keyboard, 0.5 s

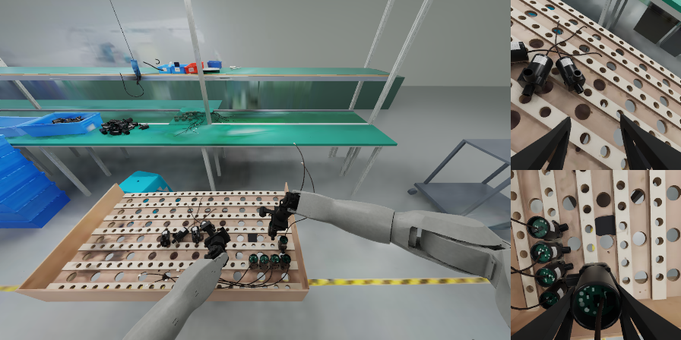R 92 727 444, -32 95 3, 9 0 100, 44. L -191 778 434, -23 57 79, 83 -31 47, 57. Base. Camera 927, 0 64 77, 100 0 0

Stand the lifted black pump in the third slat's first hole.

R> d5 f50 s2 l1 x11 L> a45 f12 w31 k10 q15 l9
